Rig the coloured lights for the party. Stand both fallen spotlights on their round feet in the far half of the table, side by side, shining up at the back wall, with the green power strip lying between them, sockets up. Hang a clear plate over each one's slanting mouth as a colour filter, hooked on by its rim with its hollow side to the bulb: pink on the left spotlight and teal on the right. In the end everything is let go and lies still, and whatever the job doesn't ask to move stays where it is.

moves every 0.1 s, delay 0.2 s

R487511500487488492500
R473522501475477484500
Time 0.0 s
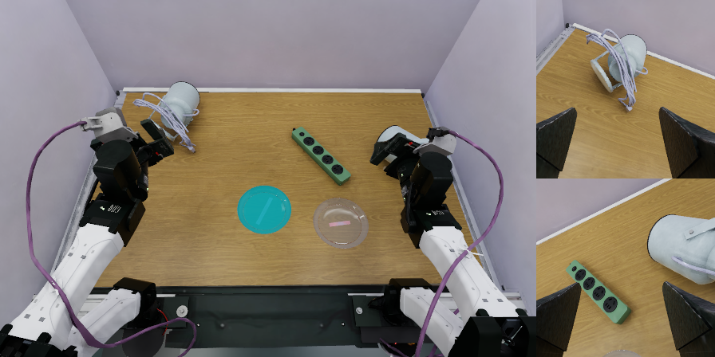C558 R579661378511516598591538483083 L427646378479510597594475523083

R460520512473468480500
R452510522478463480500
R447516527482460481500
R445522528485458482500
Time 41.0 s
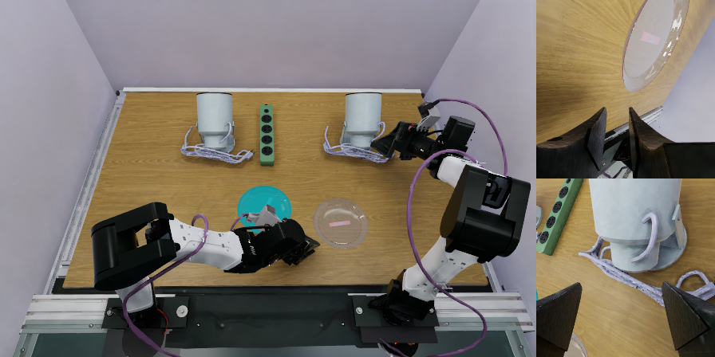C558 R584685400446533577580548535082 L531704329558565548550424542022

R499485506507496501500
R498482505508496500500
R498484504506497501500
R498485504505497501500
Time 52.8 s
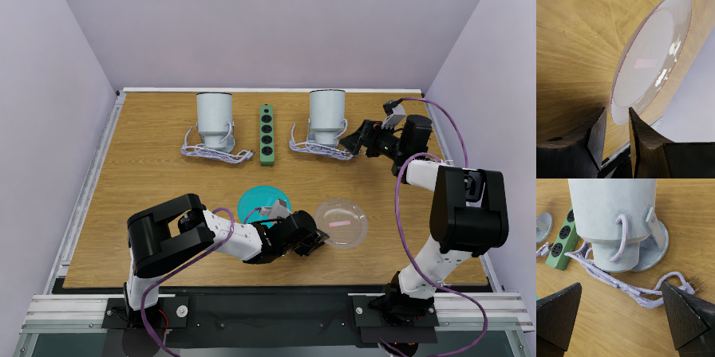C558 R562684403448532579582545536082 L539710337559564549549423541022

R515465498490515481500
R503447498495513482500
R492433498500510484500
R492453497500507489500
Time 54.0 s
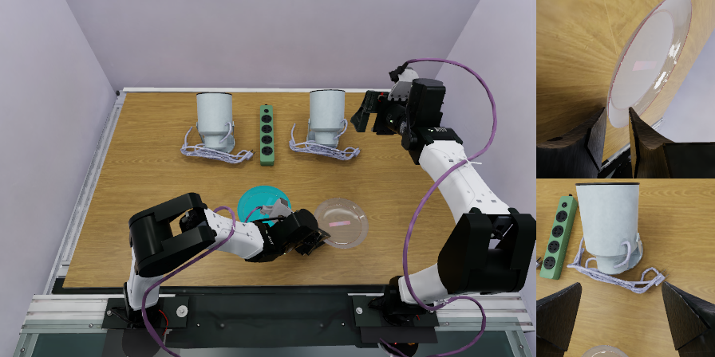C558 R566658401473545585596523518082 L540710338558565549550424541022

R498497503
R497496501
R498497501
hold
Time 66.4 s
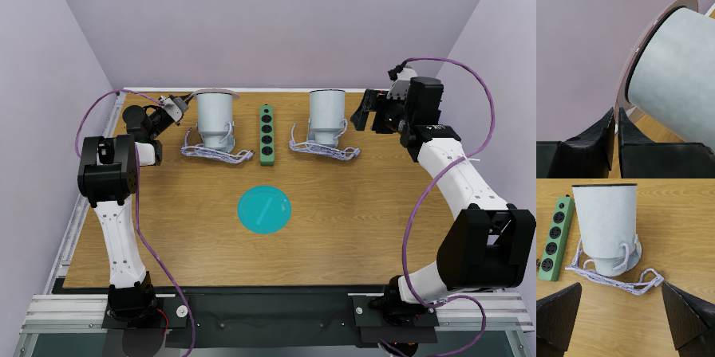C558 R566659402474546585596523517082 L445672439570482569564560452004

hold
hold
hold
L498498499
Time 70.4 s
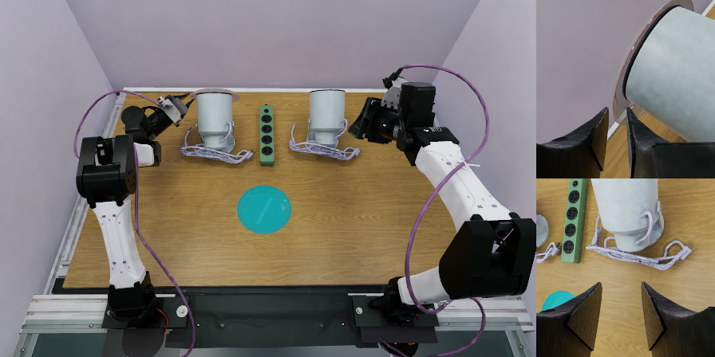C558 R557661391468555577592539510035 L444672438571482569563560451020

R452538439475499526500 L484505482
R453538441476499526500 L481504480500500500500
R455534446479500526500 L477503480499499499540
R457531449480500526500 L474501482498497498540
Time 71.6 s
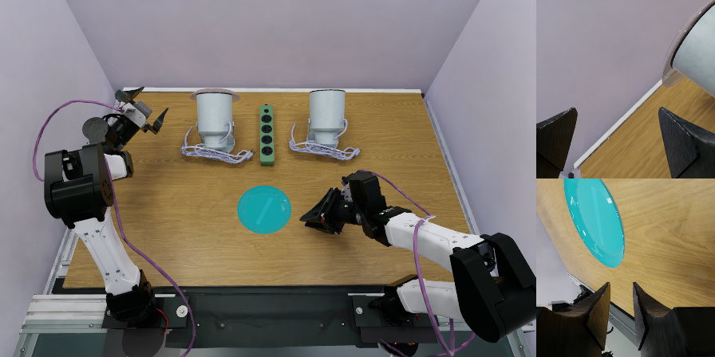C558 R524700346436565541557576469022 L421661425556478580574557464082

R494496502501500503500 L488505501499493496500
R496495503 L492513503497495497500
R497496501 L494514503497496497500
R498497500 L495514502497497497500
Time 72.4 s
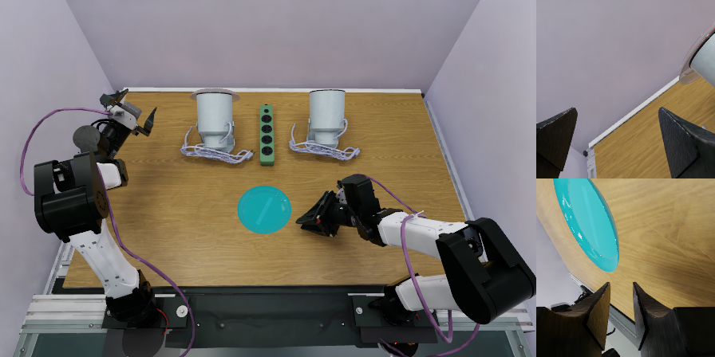C558 R522703346435564540556576467022 L415656420545475585580553473082

L500507502
L500503501
hold
hold
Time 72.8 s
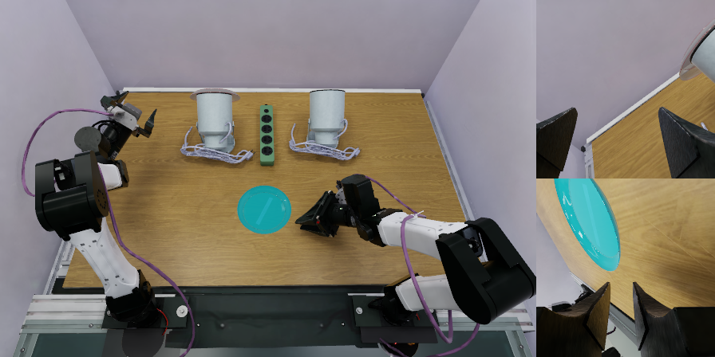C558 R522703346434564540555577468022 L414659420544476586581552473082

hold
R495503506502500501500
R489506512504501502500
R487512511503501502500
R488515509
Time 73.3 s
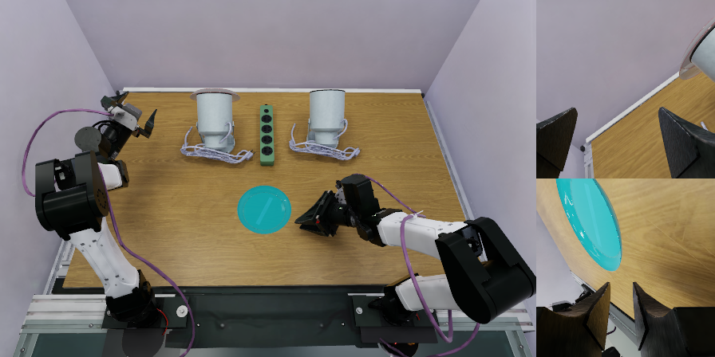C558 R521703346434563540555577468022 L414659420544476586581552473082

R492513508501502499500
R495514505500502498500
R499510505500502497500
R501506506501502498500
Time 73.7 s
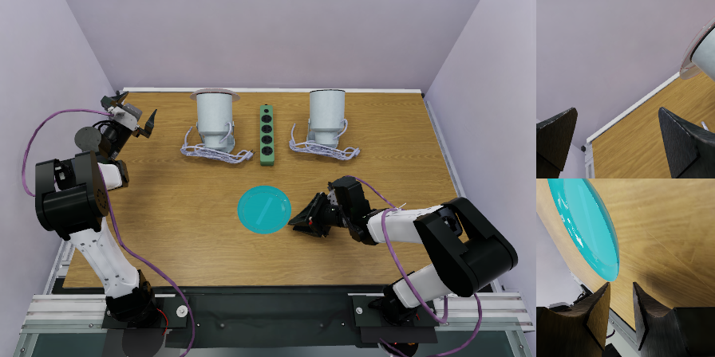C558 R517708347432563538554578469022 L414659420544476586581553473082

R502502507502503498500
R502501507502503498500
R502502507501503498500
R503502506501503498500
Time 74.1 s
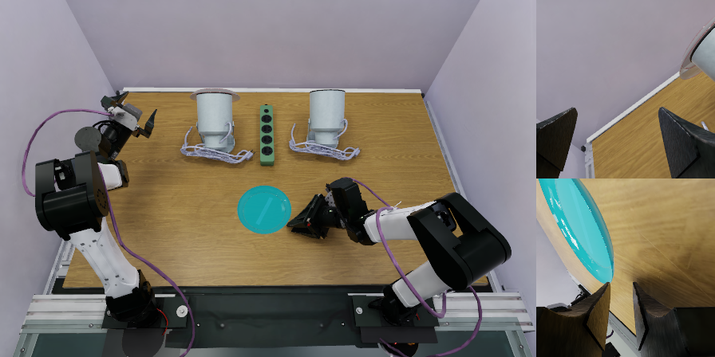C558 R516709346432563537555578468022 L414659420544476586581553473082

R499502508501503498500
R495501510501503499500
R495500509
R493500509
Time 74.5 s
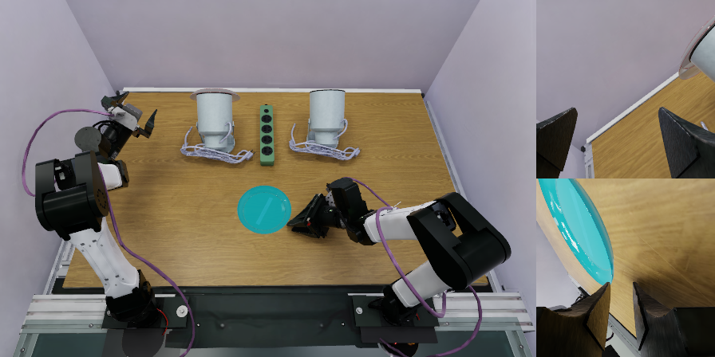C558 R516710347433563538555577468022 L415659420545476586581553473082

R494501508
R493501507
R492501507
R492501506500500499500
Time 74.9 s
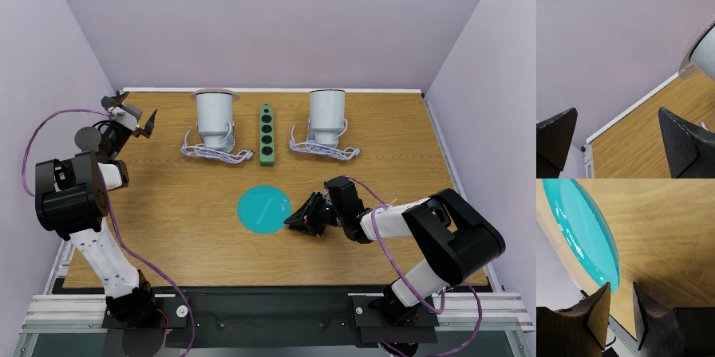C558 R514710349433563539554578468022 L415659420545476586581553473082

R493501505
R496501504
R498501503
R499501502
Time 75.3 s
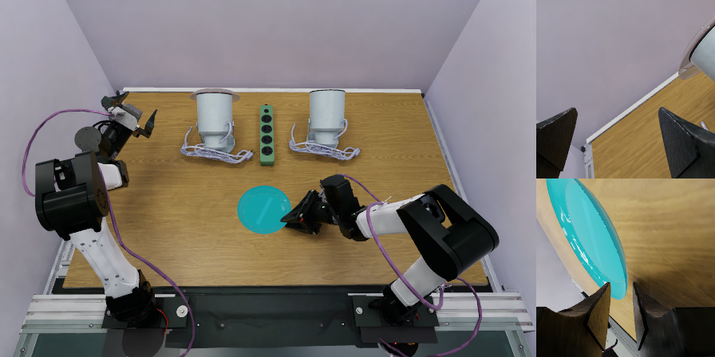C558 R512710350433563539554578468022 L415659420545476586581553473082

R499501502
hold
hold
hold
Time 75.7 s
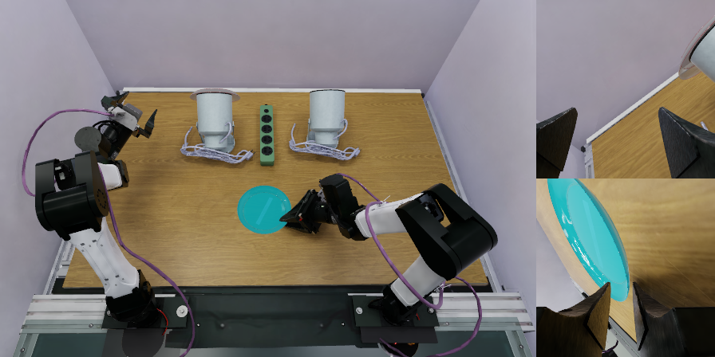C558 R511710351433563539554578468022 L415659420545476586581553473082

hold
hold
hold
hold
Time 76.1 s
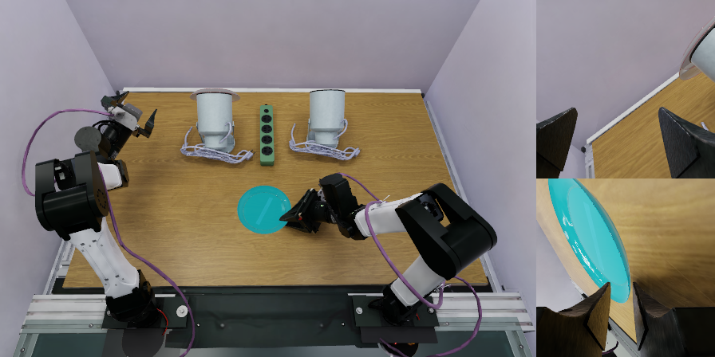C558 R511710351433563539555578468022 L415659420545476586580553473082

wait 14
R501501499500500500478
R501501499500500500478
R500500500500500500487
R499498502
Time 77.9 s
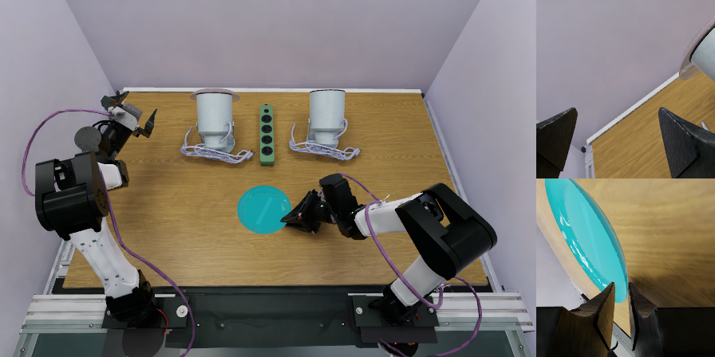C558 R512710351434564539555577467009 L415659420545476586580553473082

R499498502
R499498502
R504496497501498496497
R510494491500496491497
R512480494507491488497
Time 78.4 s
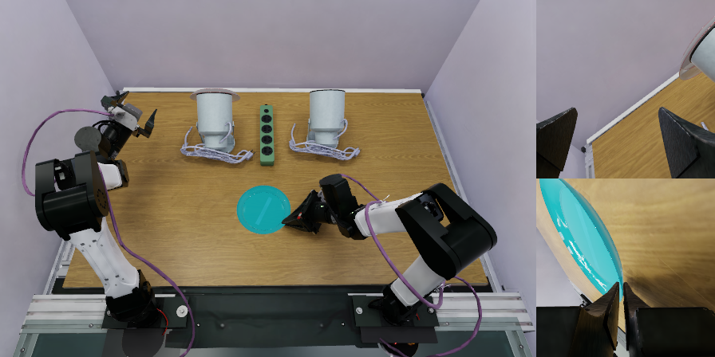C558 R512711350434565538556576467004 L415659420545476586580553473082

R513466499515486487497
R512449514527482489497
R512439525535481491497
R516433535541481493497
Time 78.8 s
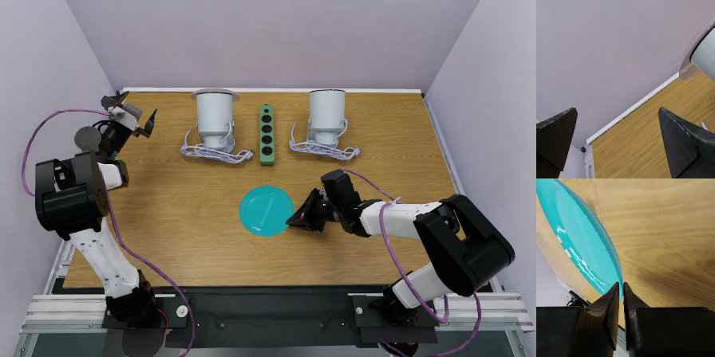C558 R514705349437568538564572475004 L415659420545476586580553473082

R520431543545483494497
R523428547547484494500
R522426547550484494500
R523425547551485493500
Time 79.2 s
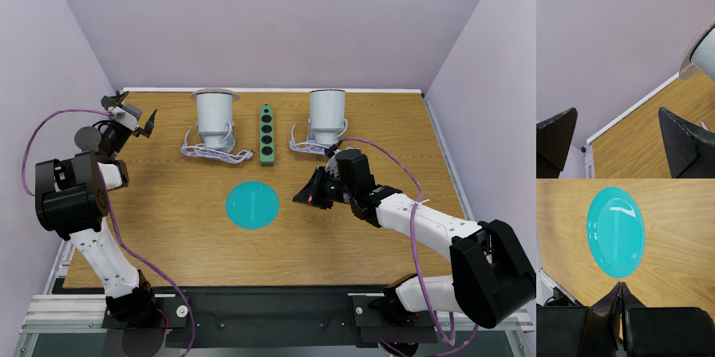C558 R519686359435556552570570512000 L415659420545476586580553473082

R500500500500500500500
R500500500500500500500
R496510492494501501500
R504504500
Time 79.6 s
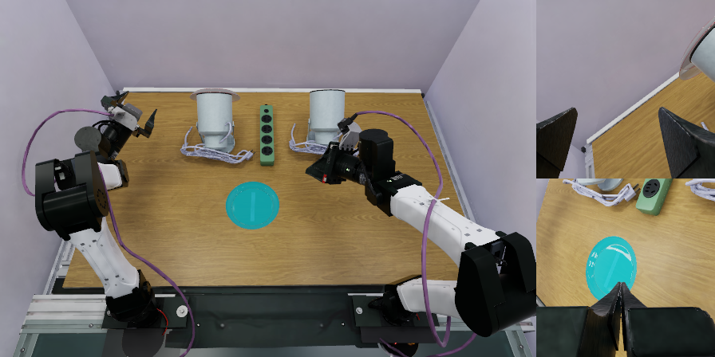C558 R525674370434543562572559535000 L415659420545476586580553473082

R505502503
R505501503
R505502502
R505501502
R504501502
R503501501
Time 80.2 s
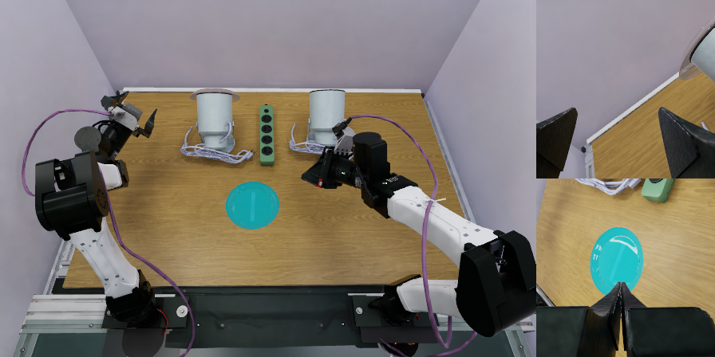C558 R523676368434545560572561534000 L415659420545476586580553473082

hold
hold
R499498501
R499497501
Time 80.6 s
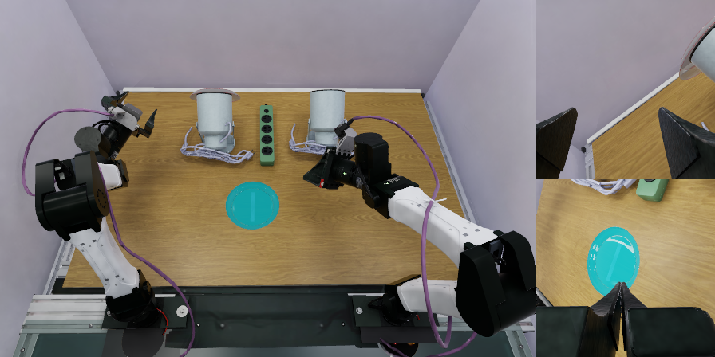C558 R524677368435546560573561532000 L415659420545476586580553473082

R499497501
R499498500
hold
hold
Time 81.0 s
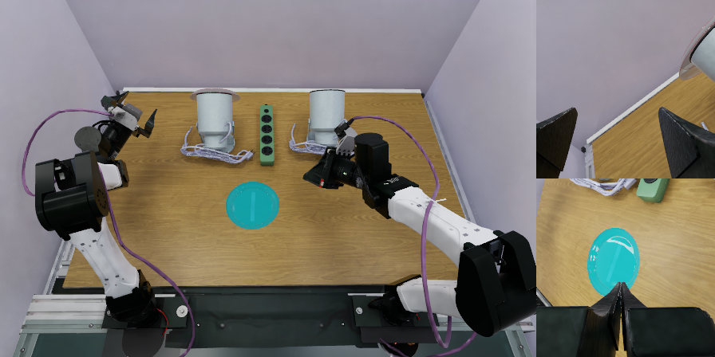C558 R524676368435546560572561533000 L415659420545476586580553473082

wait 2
R498499499
R495498497500498500500
R494498497
R494497497
R495497497
R496498498
R496498498
R496497498
R496498498
R497498499
R498498500
R499498501
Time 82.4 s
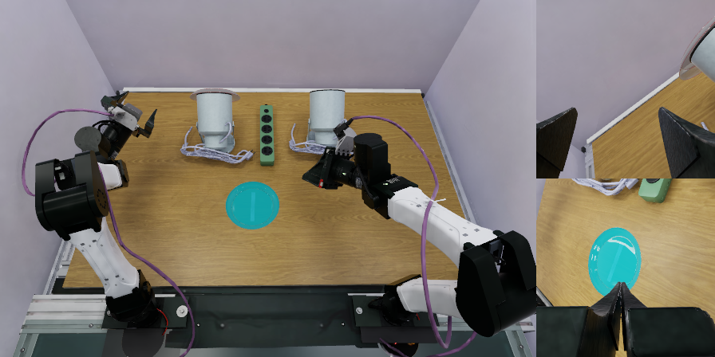C558 R523676368434545560572561534000 L415659420545476586580553473082

R500498501
R500498501
R500498501
R500497501
R500497501
hold
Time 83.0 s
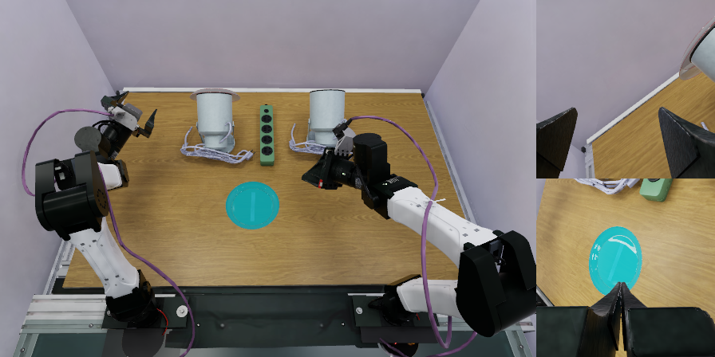C558 R523676367434545560572561534000 L415659420545476586580553473082

hold
R497510485481502505522
R494520471463503510522
R491535465453505513519
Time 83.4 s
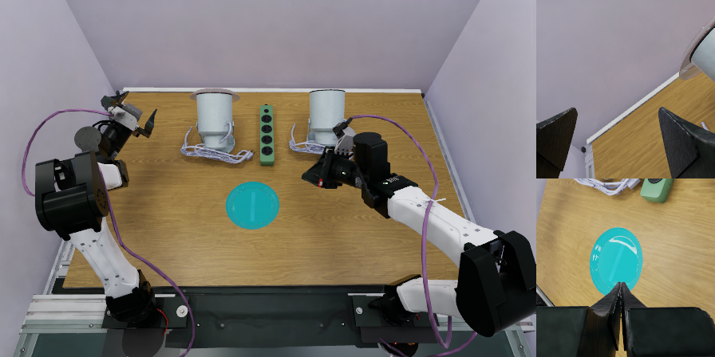C558 R523676367434546559572561533001 L415659420545476586580553473082

R488549463450505513500
R486558468456505511500
R485560472462506511500
R487559474471504506500
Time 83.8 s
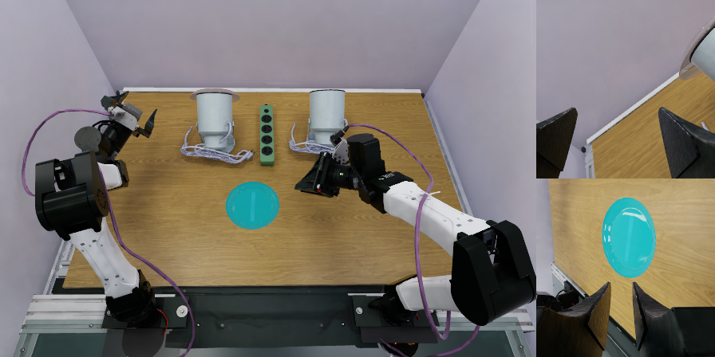C558 R520683361430556544565576507021 L415659420545476586580553473082

R487553478479502503500
R490532486488500502500
R495517491494500502500
R499508494497500502500
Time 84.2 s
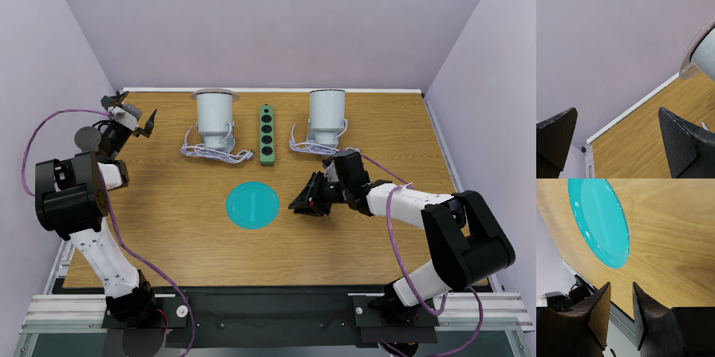C558 R516699355430565529562576481021 L415659420545476586580553473082

R500506494
R501508492497499502500
R501508492497499501500
R502508492497499501500
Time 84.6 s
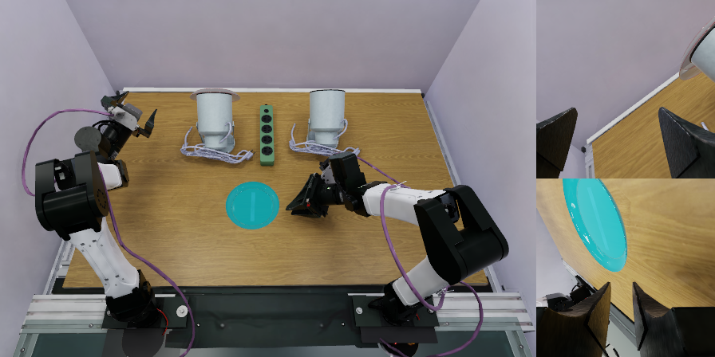C558 R515701355429564529561577480021 L415659420545476586580553473082

R501507494
R501504496
R500502498
hold
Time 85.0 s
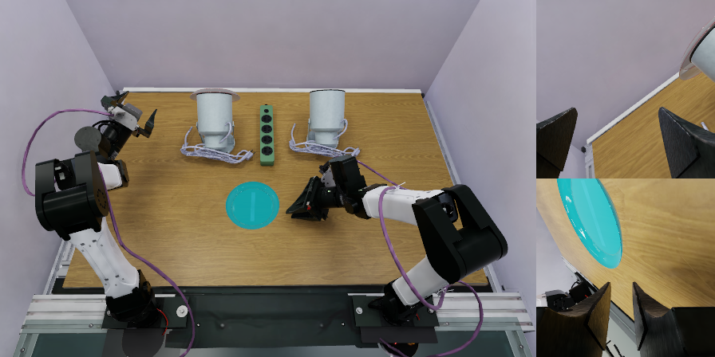C558 R515702353428564527560577479021 L415659420545476586580553473082

hold
hold
R495505506502501501500
R489509511504502501500
R486515511503502501500
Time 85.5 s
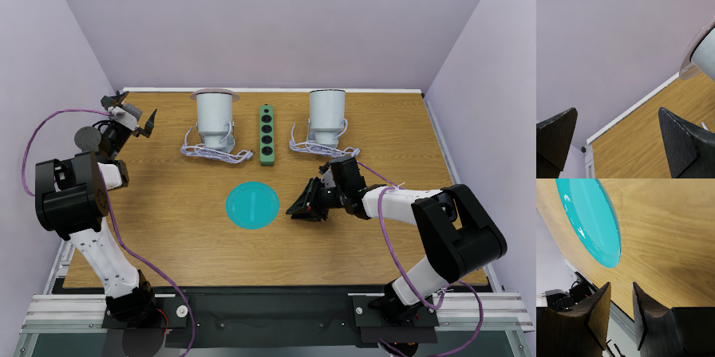C558 R515702353428564527560577479021 L415659420545476586580553473082

R486516508502501500500
R489514506501501499500
R492513506501502498500
R495508507501502498500
